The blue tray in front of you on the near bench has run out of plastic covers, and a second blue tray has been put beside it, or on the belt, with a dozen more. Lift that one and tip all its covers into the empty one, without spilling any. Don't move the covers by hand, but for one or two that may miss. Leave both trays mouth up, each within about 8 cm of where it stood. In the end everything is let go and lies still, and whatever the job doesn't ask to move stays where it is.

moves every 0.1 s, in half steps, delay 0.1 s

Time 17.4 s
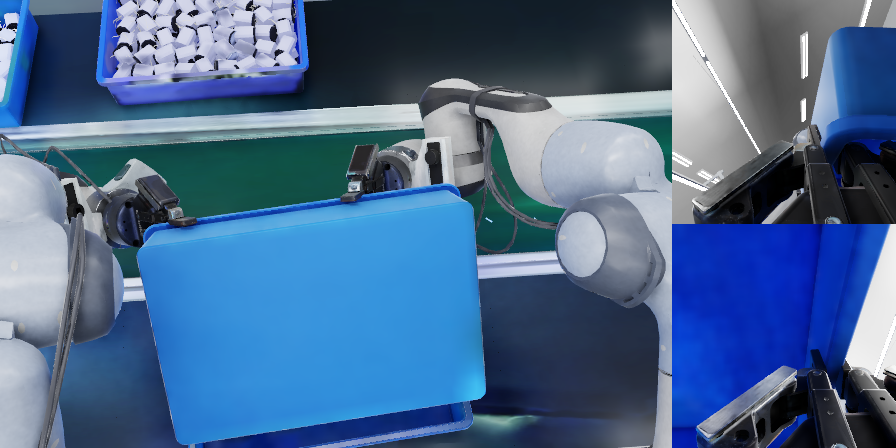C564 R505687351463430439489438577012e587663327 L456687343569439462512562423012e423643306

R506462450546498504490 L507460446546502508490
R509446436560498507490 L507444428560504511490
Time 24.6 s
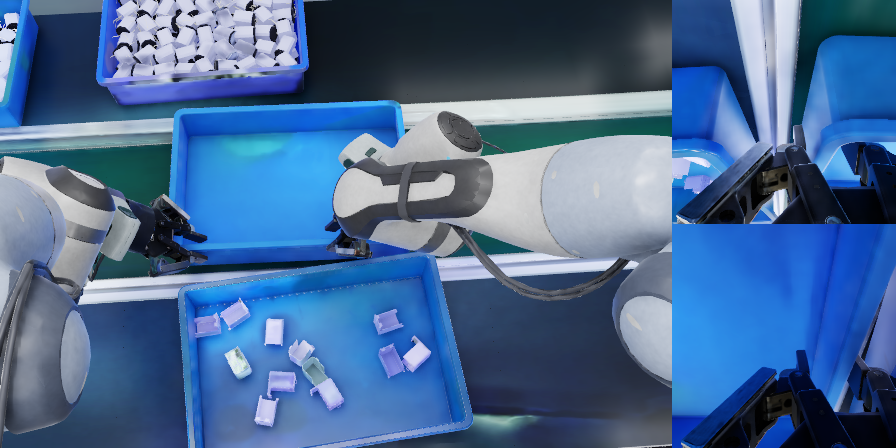C564 R498752369454589498507501400034e579620298 L446754366562578506491499600034e428616282

R513370479 L503366476
R527360475 L496354464496504496500
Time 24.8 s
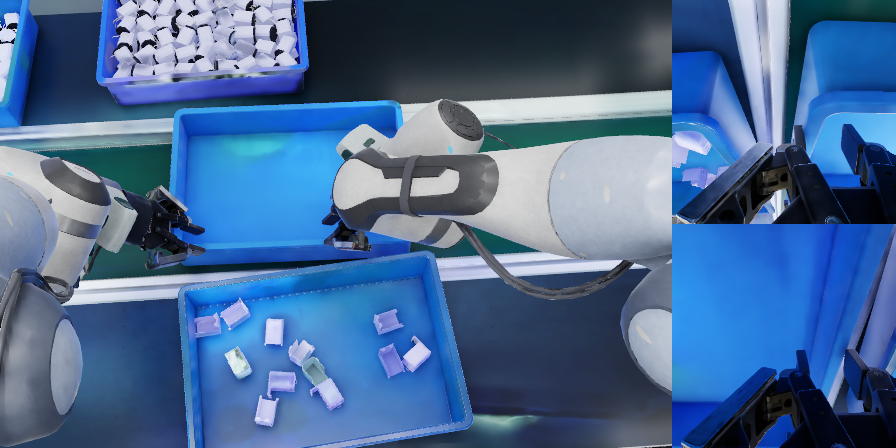C564 R497745369453588497508501400034e580617295 L445748367562578507491498600034e427614279

R549368470496502496500 L481362447496504496500
R566382465496504494500 L469376430496504498500
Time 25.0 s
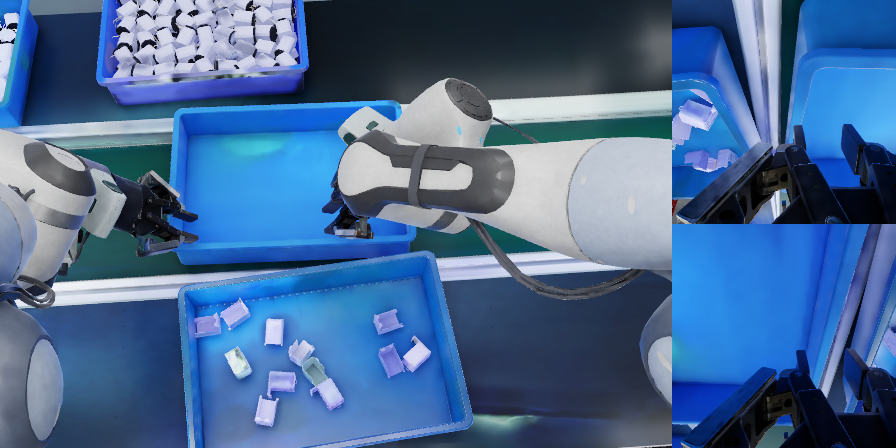C564 R498735370453588497509502400034e581613289 L444738368562578507491498600034e426611273

R572412459496504494500 L466404422494504498500
R572434455496504494500 L470426422494504498500
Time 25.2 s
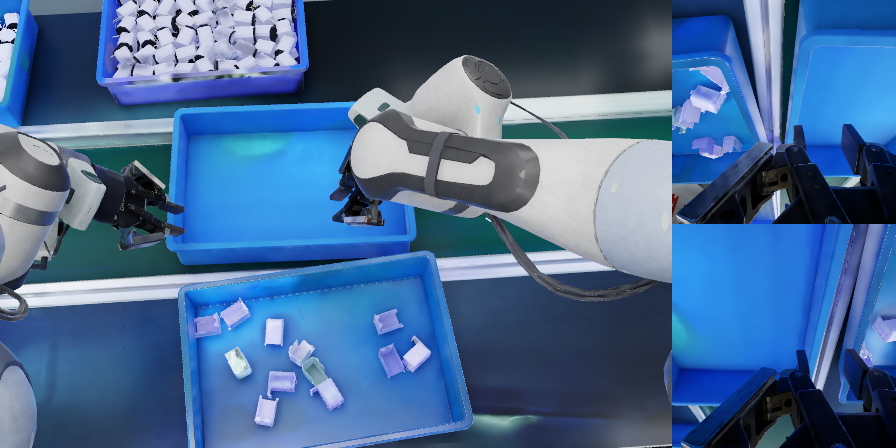C564 R502726370453588497509502400034e583609283 L440729366562578508491497600034e424608267

R552464458496504494500 L487454435494504498500
R534482462496502496500 L504476448494504498500
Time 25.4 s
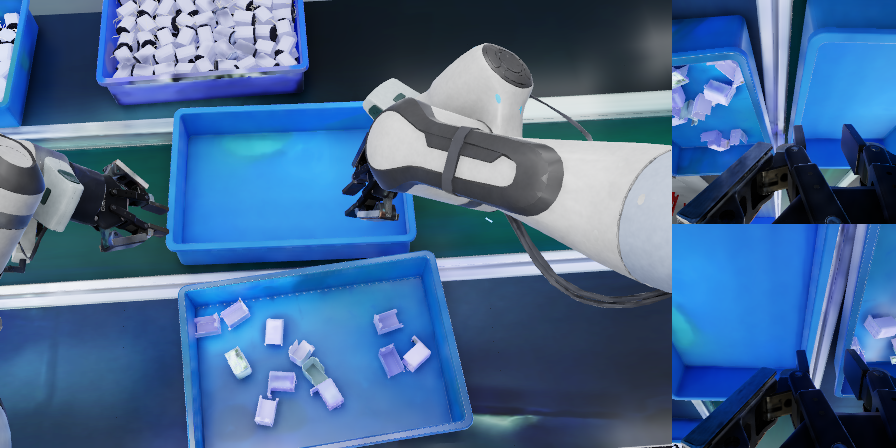C564 R507721369453588498508502400034e584607278 L436723363562578508490497599034e422605262

R520494467 L516490459492506500500
R511500471 L520496463492506500500
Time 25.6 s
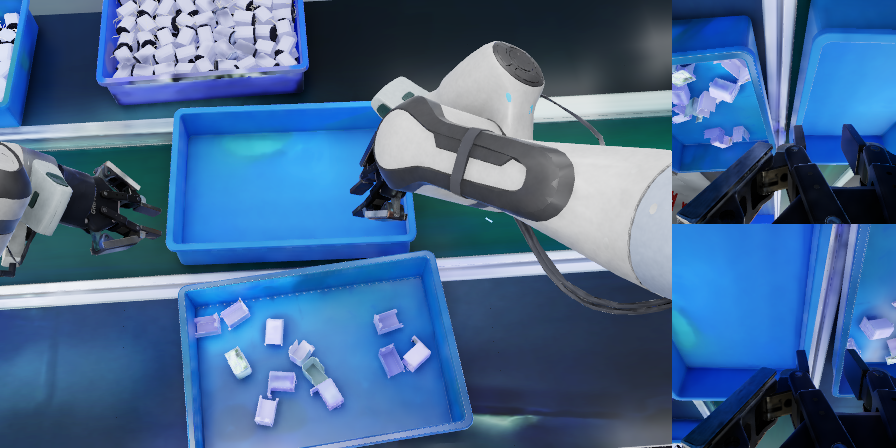C564 R509719368454589498508502400034e584606276 L435722361563577509490497599034e421605260

R511498473 L520494467492506500500
R509496474 L520494469494506500500
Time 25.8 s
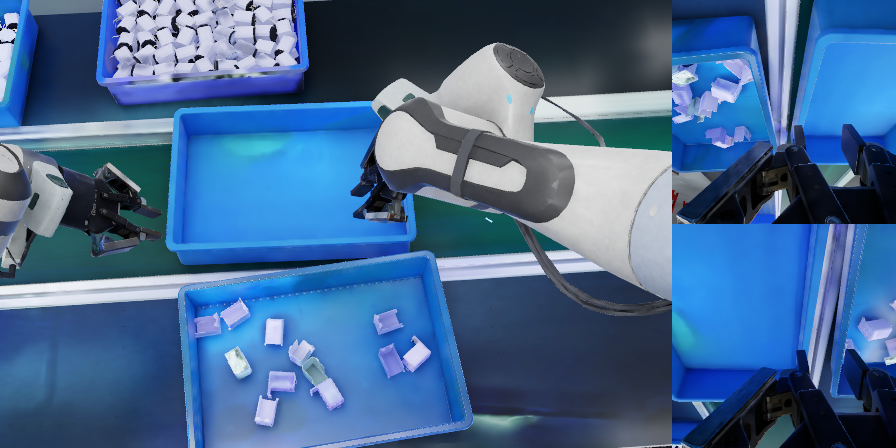C564 R509720367454589497508501400034e584606275 L435722360563577508490497599034e421605259

R509494478 L517492475496504500500
R507494484 L513492483
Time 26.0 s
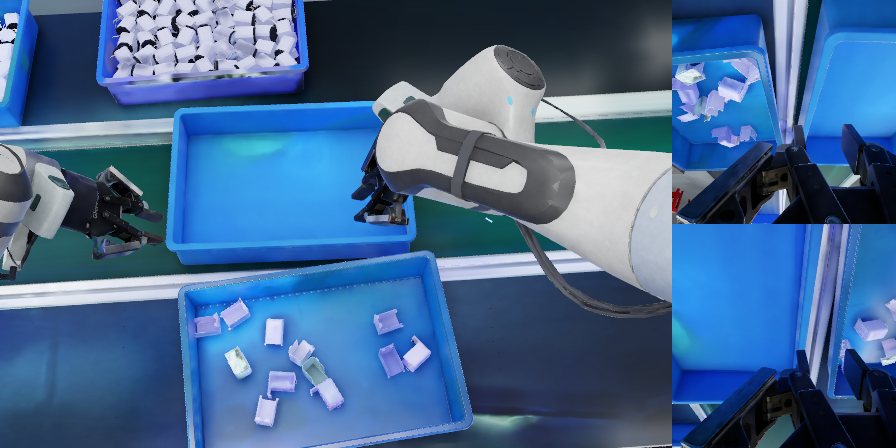C564 R509720366454589496508500400033e584606275 L436722359563578506492499600034e421604259

R504494490 L507492488
R500496494 L502494494
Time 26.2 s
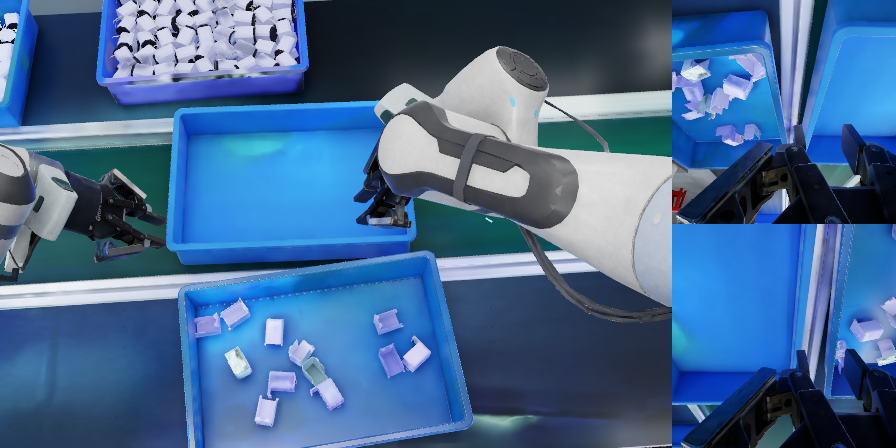C564 R510719365454589496508500400033e584605273 L437722357563578505492500600034e421604258

R498500498
R496502502
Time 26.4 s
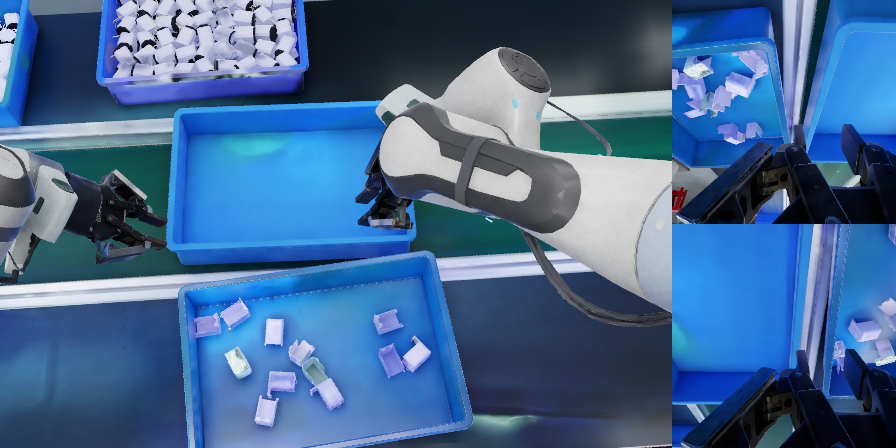C564 R510719364455589497508500400033e584605272 L438721357563577505493500600034e421604257

R498504504 L496504504
R498504504 L496504504
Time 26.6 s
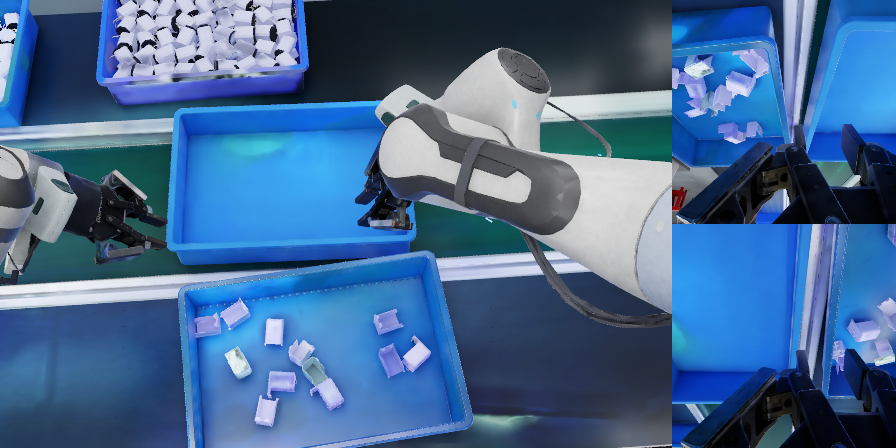C564 R510719364455589497508500400033e584605272 L438721357563577505492500600034e421604256

R498504504 L496504504
R496504504 L498504504
